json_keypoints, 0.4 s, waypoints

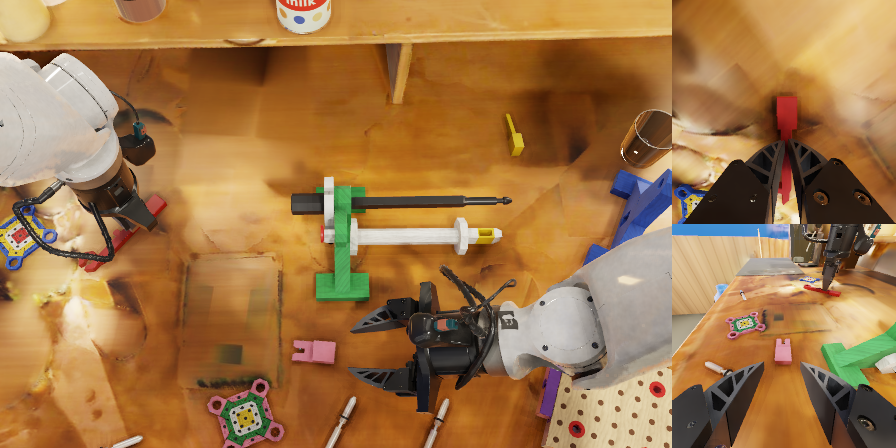R 263 -3 38, 10 85 -52, 99 -12 0, 45. L 456 310 16, -1 1 -100, -63 -77 0, 11. Camera 94 39 784, 42 -1 -91, -4 -100 0
{"right": {"points": [251.2, -104.9, 101.1, 230.6, 0.5, 38.3, 295.4, -7.1, 38.3]}, "left": {"points": [457.0, 308.6, 136.1, 446.0, 297.4, 16.1, 465.9, 321.8, 16.1]}}

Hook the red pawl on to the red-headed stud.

{"right": {"points": [251.0, -104.8, 101.1, 230.2, 0.6, 38.3, 295.7, -7.1, 38.3]}, "left": {"points": [456.8, 307.9, 167.6, 449.6, 299.8, 47.7, 462.4, 315.2, 47.5]}}
